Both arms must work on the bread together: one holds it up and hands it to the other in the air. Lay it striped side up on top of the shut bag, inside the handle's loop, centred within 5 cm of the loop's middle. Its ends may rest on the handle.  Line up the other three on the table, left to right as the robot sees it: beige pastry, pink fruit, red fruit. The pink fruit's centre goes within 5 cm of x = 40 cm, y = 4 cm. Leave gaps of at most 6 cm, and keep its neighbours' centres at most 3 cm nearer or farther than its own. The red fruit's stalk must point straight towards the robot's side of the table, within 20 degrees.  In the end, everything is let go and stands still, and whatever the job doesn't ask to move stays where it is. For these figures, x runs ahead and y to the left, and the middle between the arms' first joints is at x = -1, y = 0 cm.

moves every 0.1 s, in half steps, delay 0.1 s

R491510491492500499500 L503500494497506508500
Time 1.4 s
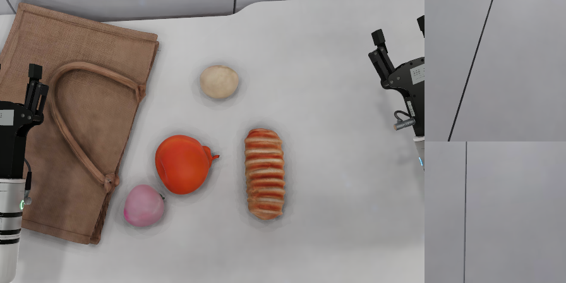C572 R563672347468471590594501533060e580653242 L436675334509472595594472483060e432650234

R485518481484502499500 L506502489492512515500
R478532462472506498500e471542341 L499498480486522526500
R469538452462508496500 L498498473482528536500
R465544444456510495500 L499498469479532543500
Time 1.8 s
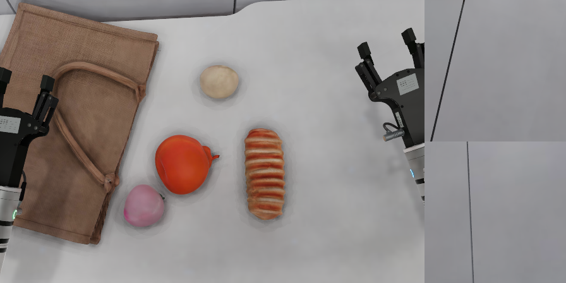C572 R557679342468489594594506533059e578658222 L440677330527484595594485470060e417639237

R467546440454510495500 L503496470479536545500
R471548441453510492500e544480414 L505494470479536545500
R473548441453510490500e581476452 L506496473479536545500
R471552439453508492500 L509496471479536545500
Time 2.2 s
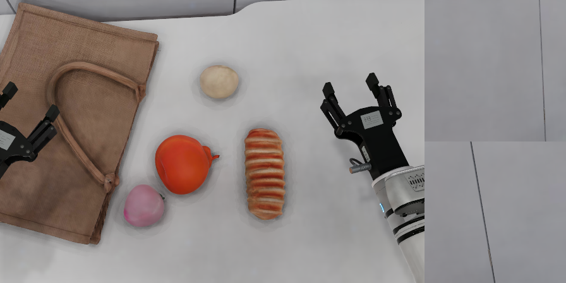C572 R547689330473523593596514524059e581657205 L444679322552513584584506447060e403616242

R467554440451506492500 L508494473480536547500
R463550443453504492500e563490563 L510494473480538545500
R456544446454504495500e530500576 L510492473480538545500
R456544448455504493500 L515494472480538545500
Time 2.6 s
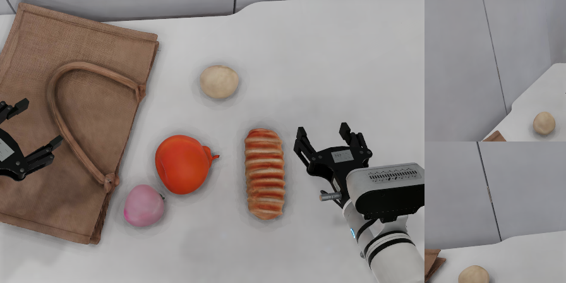C572 R540702317479557580598517514059e591655212 L446680314563545563562519424060e403593249

R448544445454502495500 L516492474481538543500
R444544446454502497500 L516492474481538543500
R447542449456504497500 L518492475481538543500
R454536456464504498500e463498579 L519492481484534538500
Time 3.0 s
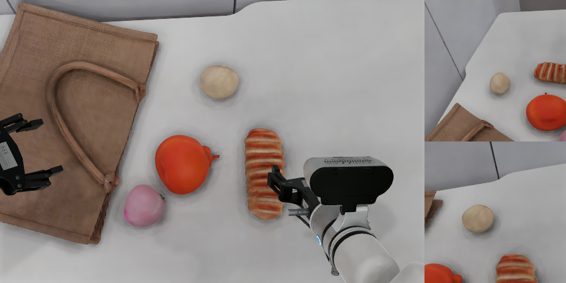C572 R531712305484581556599516505059e586656226 L448681306557573536534519408060e413575254

R460530461468502499500e478490575 L519492485489532533500
R479520478479498495500 L516498486490524523500
R486514488486502496500 L514498490493516515500
R489508492492502499500e498492528 L507500493497508508500
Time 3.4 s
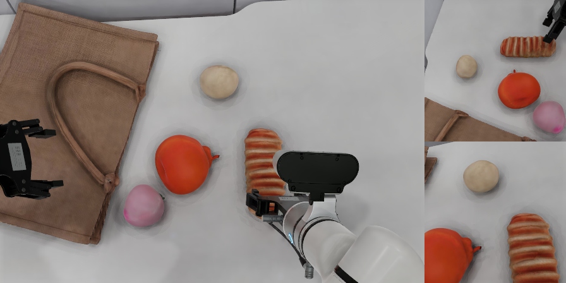C572 R525718299486590542599515500059e581656236 L450680303548585522516516403060e423566258

R494502497e509492522 L504500499
R503498505
hold
hold
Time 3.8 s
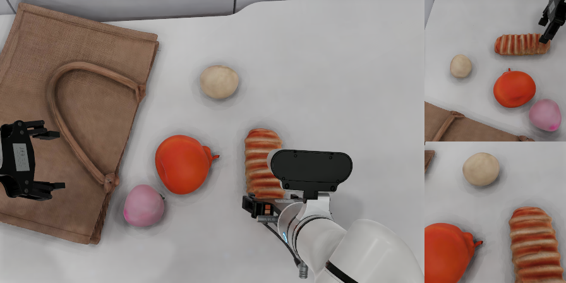C572 R524718299486590540599515500059e580655239 L451680303548585521515516402060e425566259

hold
R500506502
R502512502500498500500
R501514504e519488517
R504516503e523486522
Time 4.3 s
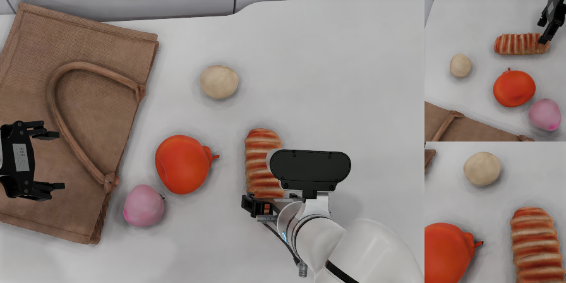C572 R524720298485591540599516500059e581654240 L451680303547586521515516402060e425566259

R505512509
R505512507502498500500
R499514504
R501516504e509490518
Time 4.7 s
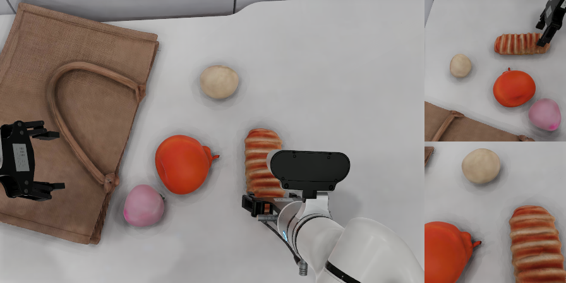C572 R524722300485590541599516502059e584653242 L451680303547586521515516402060e425566259

R501516504e509488522
R500512510
R499512508
R497512506
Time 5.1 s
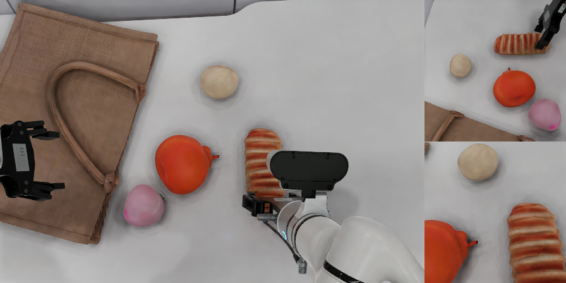C572 R525725301485590541599516501059e585651244 L451680303547586521515516402060e425566259

R495512503
R498508502e502492514
Re504492515
R501498504
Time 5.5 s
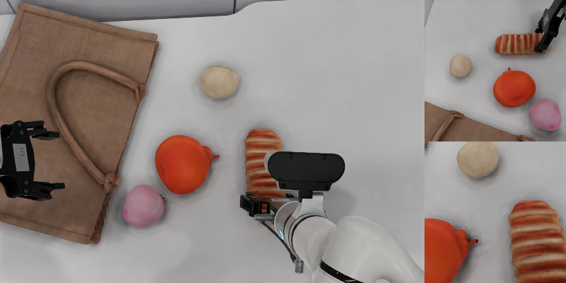C572 R524727301485590540599516501059e585651245 L451680303547586521515516402060e425566259

hold
hold
hold
hold
R500500500500500500460
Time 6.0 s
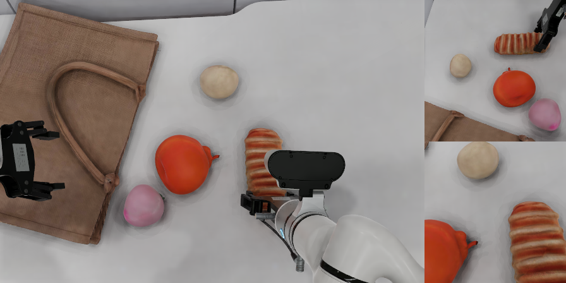C572 R524727301485590541599516502059e585651246 L451680303547586521515516402060e425566259

R500502500500500500460
R500502500500500500460
R500502500500500500460
R500482500500500500460e507486521
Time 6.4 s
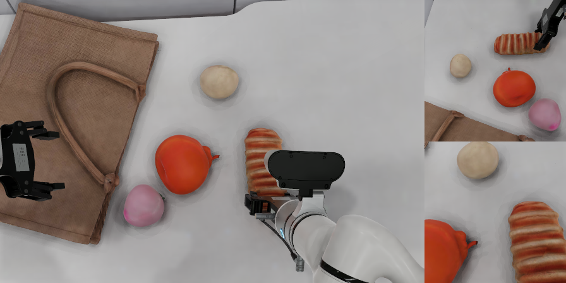C572 R524727301485590541599516502046e585650247 L451680303547586521515516402060e425566259

R498462502500500500460e507482530
R488448510502484498490
R478446513502474498490
R475452516505458497490
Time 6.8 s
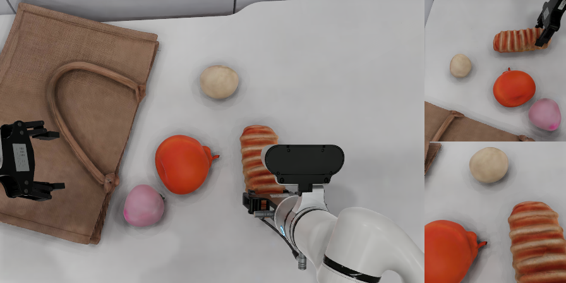C572 R521719301482591538598515511046e587645253 L451680303547586521515516402060e425566259

R475460518507444497490
R474464520507442497490
R476464522509442497490
R474464524509440497490
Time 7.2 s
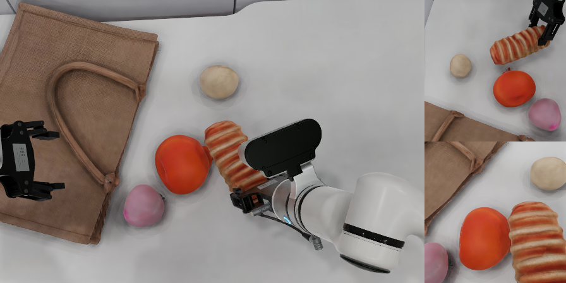C572 R515712303469590531584512553046e591636261 L451680303547586521515516402060e425566259

R476468524507442497490
R474468524507442497490
R472468524507442495490
R470470525507444497490
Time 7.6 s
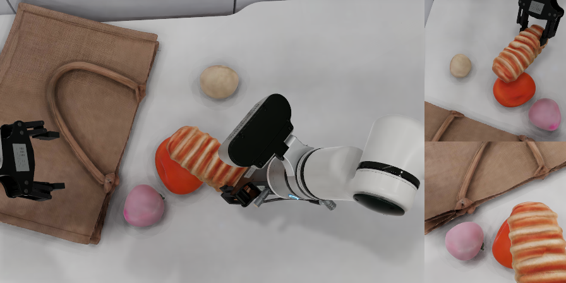C572 R509706305460590517552507585045e590625270 L451680303547586521515516402060e425566259

R468470525507444497490
R470472525505446497490 L522500502
R467474519505444497490 L544502503
R469478515503454496490 L580508509
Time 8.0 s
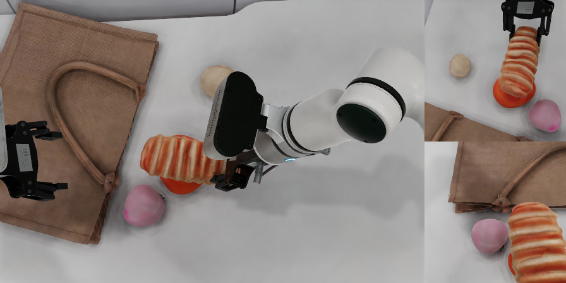C572 R503701309458591503509501600045e581618276 L455681303547586521515515402060e428566260

R474482512501462496490 L599514512
R481488507502470498490 L601534512
R485492504500480500490 L589554514
R492496501500492500490 L555562509
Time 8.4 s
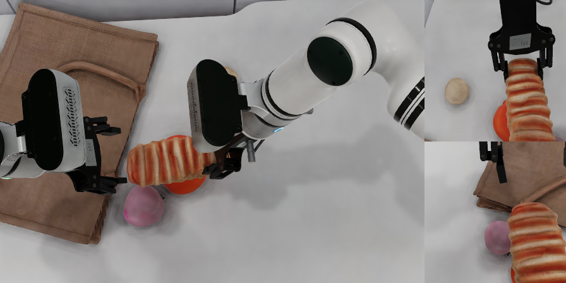C572 R499698311460591494485500599045e570615279 L475687307548585521515516402060e435568264

R494498501 L530562505
L512548504
L510532500
L504516501
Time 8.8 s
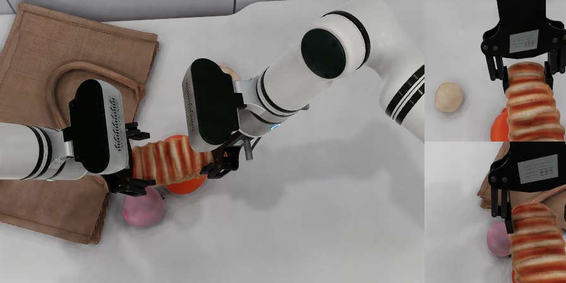C572 R499698311460591494485500599045e569615279 L479696308548585521514516402060e438576268

L500506500
hold
hold
hold
L500500500500500500460
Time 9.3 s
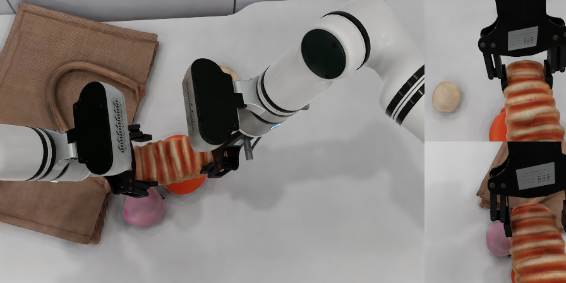C572 R498698311460591494486500599045e569615279 L479696308547586521515515402060e438577268

L500502500500500500460
L500502502500500500460
R500498498498498500460 L500502500500500500471
R500498498498498500460 L500500500500500500484
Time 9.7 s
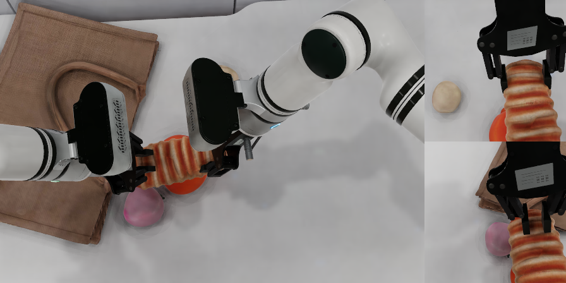C572 R499698311460591494485500599044e569615279 L479697308547586521514516402002e438577268

R498500502500500500460
R500500502
hold
hold
hold
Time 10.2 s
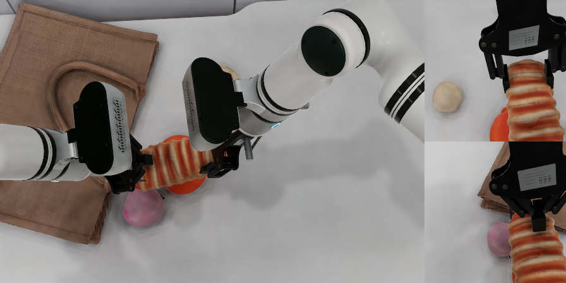C572 R498698311460591494485500599044e568615279 L479697308547586521514516402000e438577268

hold
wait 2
L500500500501500496540
L498500498501498492540
L494498497500496486540
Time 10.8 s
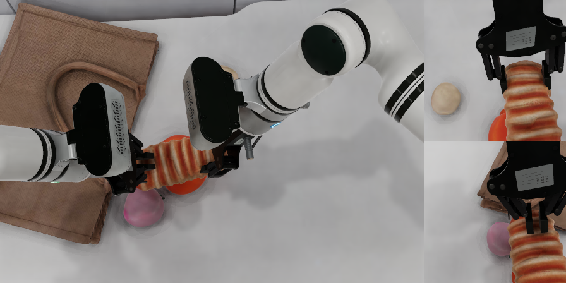C572 R499698311460591493485501599043e568615279 L479697308550584521515516402028e436579268

L495498495499496482531
L492500499501496484518
L494500497500496486508
L496500497500496488500
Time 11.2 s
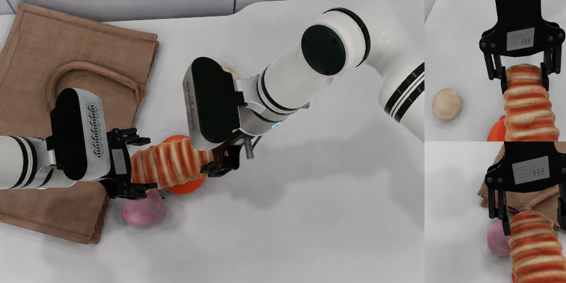C572 R499698311460591493485500599043e568615279 L479696306558578522519513403058e430582267

L498500500501498492500
hold
hold
L499498504
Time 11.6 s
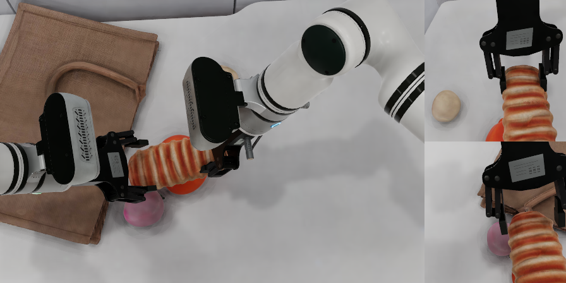C572 R499698311460591493485500599043e568615279 L479697306561576522520513403059e427584267

L499498504
hold
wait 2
L502510502504498499500
L504520503509498497500
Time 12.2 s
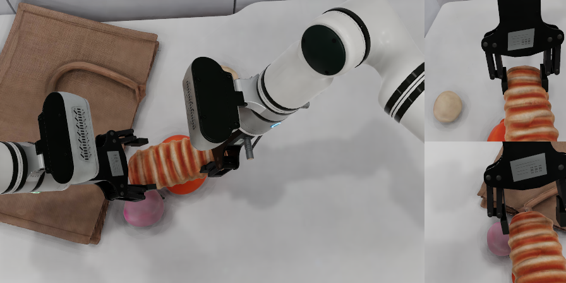C572 R499698311460591493485500599043e568615279 L479696307561575524520515403059e427586267

L498528498
L499530496
L502522498
L505516497
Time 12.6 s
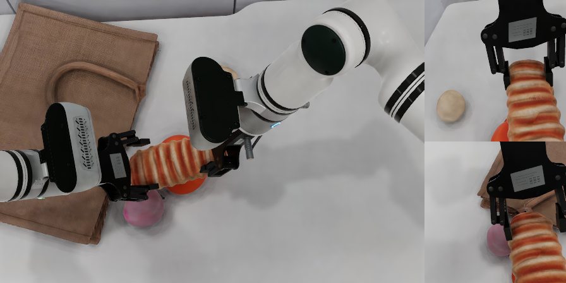C572 R499698311460591494485500599042e568615279 L479701307562574526521517404059e425590266

L502508498
L500504498
hold
hold
L500504500500500502460
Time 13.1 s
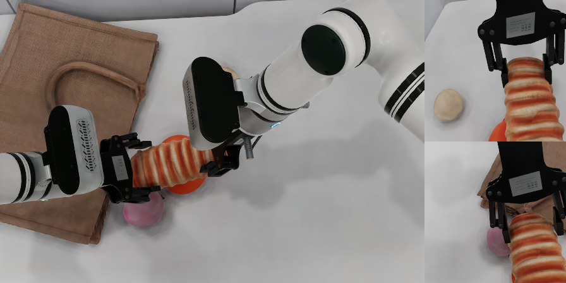C572 R499698311460591494485500599042e568615279 L479702307562574526521517404059e425591266

L502506500500500502460
L502504502500500500460
L500504502500500500460
L500502500500500500460
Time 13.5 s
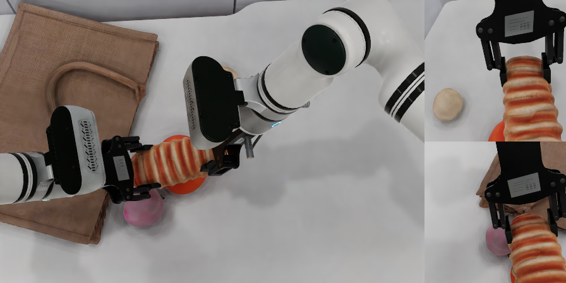C572 R499698312460591494485500599042e568615279 L480703307562574526521517404049e425591267

hold
hold
hold
R498498498500500500518
R498498498500500500518
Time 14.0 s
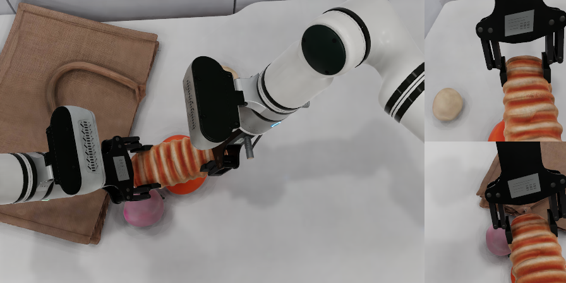C572 R498697311460591494485500599043e568614279 L479703307561575526521517404048e425591267

R508484501500500500515
R519470507
R517474507 L480498497
R515484505 L460494496500498500460
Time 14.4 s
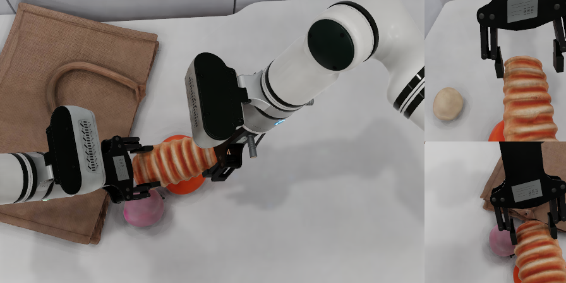C572 R500693311459591493484500599058e570613279 L479702307562574526521517404026e423591265

R506508501498512498500 L447496502508482501474
R498526500494522497500 L452494506518468499492
R500500500500500500500 L500500500500500500500
R500500500500500500500 L500500500500500500500
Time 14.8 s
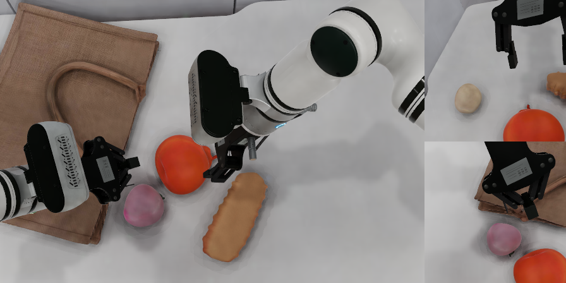C572 R500694309460591493489503599058e571614279 L471703307558574535531519407000e415592261

R501504506500508500500 L527480510516508501500
R501508504 L491502491498492498500
R501502504 L484506499
R503502505
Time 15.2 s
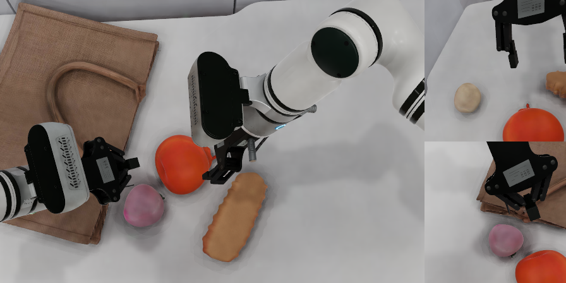C572 R500694310460591494492503600058e572614279 L474701308560571538528526408000e415592261

R503502505
R503502507
R503500505
hold
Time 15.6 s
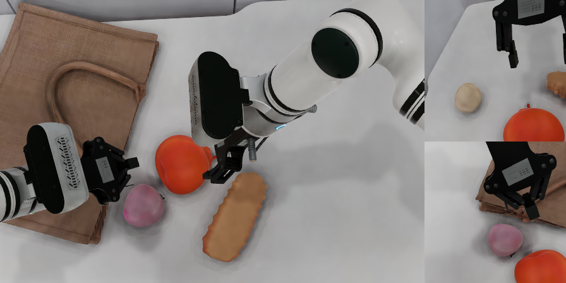C572 R500695310460591494492503600058e572614279 L474700308560571538528526408000e414592260

hold
hold
hold
R501504494496510499500 L504496501493494493540
R502506490494518499500 L506494501486490488540
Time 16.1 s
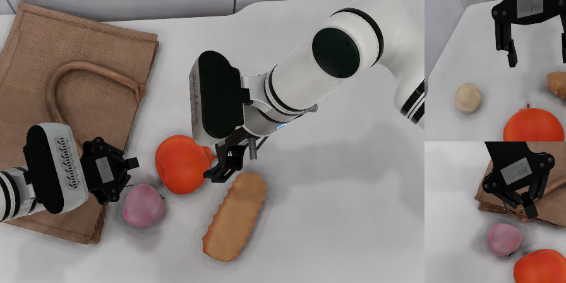C572 R500695310460591495496504600058e573615279 L474700308560570538531523408009e415592261

R505510481492528501500 L510490500479484478540
R506514475491538503500 L518484499472480471531
R507518467489544502500 L518484499467476466518
R508516465488548502500 L522482500467476464508
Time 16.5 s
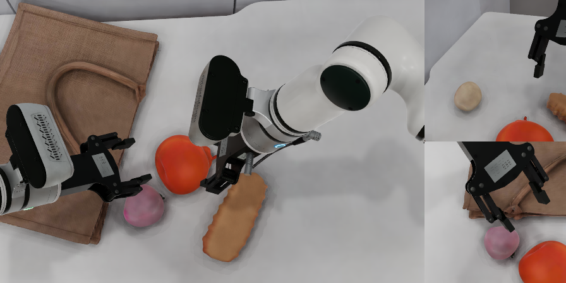C572 R501698306458591500525511596058e580617277 L476697309568565535548496413057e417594262

R508516463488550502500 L521484495466474462500
R508518463487550504500 L517488495464474462500
R506520462487548504500 L517488495463474464500
R506520462488548502500 L517486495463472464500
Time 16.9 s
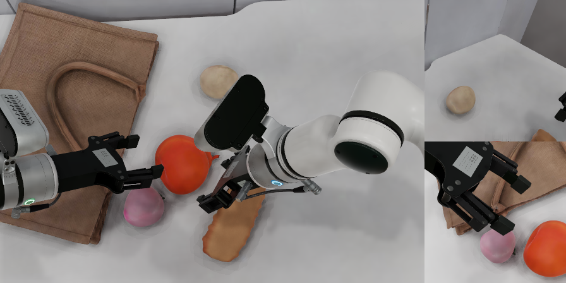C572 R504702299459591508560521577058e587622273 L480693309578553534559459430059e417600262

R504518462488548502500 L517486497464472462500
R503520458485548504500 L516486499464472462500
R505522458486548502500 L519486497463472464500
R505524458486548502500 L516484499463472464500
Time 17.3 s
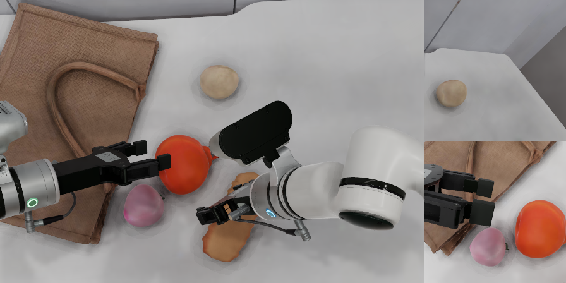C572 R505706293462591515584528546058e588629268 L483690309583541539555428458059e416606260

R502524460486548502500 L516484499464470462500
R502524460486550502500 L517486497464470462500
R500524460485550504500 L515486496462472461500
R500526460485550504500 L514484498464472462500
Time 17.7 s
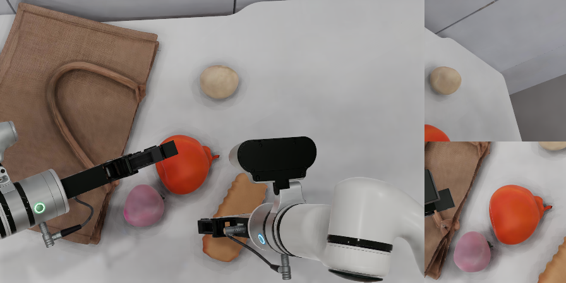C572 R506710287467592520594533507058e586638262 L486686309583529547537407492059e414610258

R502530464486550502500 L514484500463470464500
R497530467486548502500 L514486498463472464500
R496526475486540502500 L512490500469476469500
R497524481488532502500 L510492500472478473500
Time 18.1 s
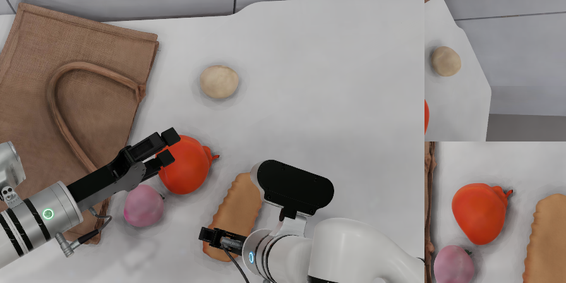C572 R507716281473594521590533471058e582645256 L489682309579521557511403520059e413613256

R497518491494524501500 L508494499481484481500
R497516493494518501500e489500504 L504498499486490488500
R497508495496508499500e496494512 L502500498493496495500
hold
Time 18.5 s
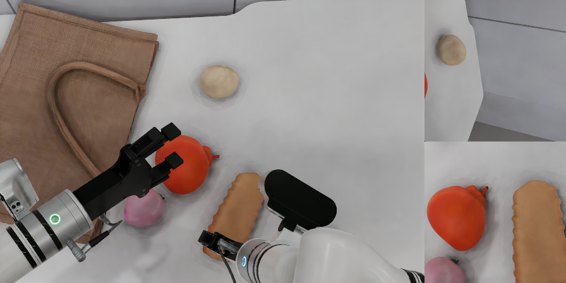C572 R506719280475595521585532458058e579647254 L490681309576519562498405531059e412614255

hold
hold
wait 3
R497506504
R497510506498500498500
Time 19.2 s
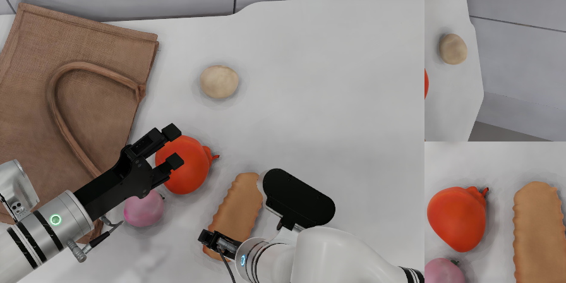C572 R507719280476595521585531458058e578647254 L490681309576519562499405531059e412614255

R495512505
R495512505498500498500
R495508503e495484521
R496508501e498484522
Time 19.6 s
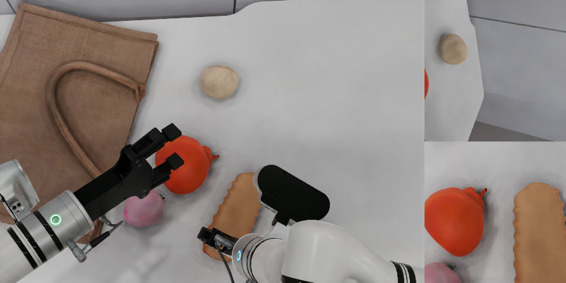C572 R506722281477595520585529457058e577647256 L490681309576519562499405531059e412614255

R499512506
R499512506
R497512504
R495514503
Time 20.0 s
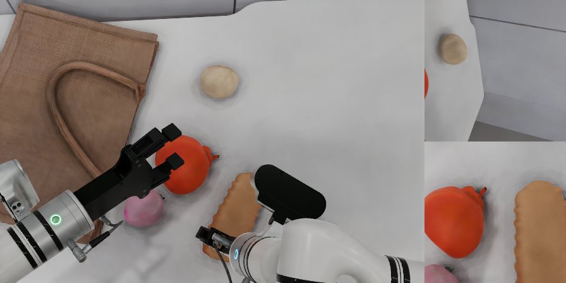C572 R505724282477595520586529458058e576645258 L490681309576519562499405531059e412614255

R496514501e496490512
R496514501e497488516
R497514506
R499512506
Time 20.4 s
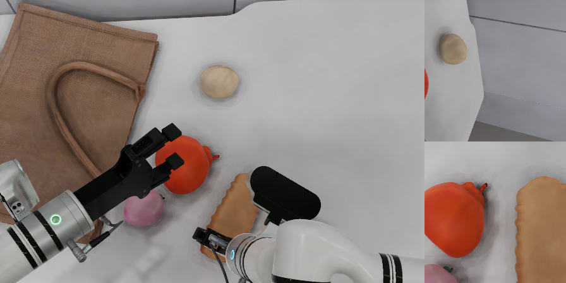C572 R504727282477595520586530458059e576644259 L490681309576519562499405531059e412614255

R500508502
hold
hold
hold
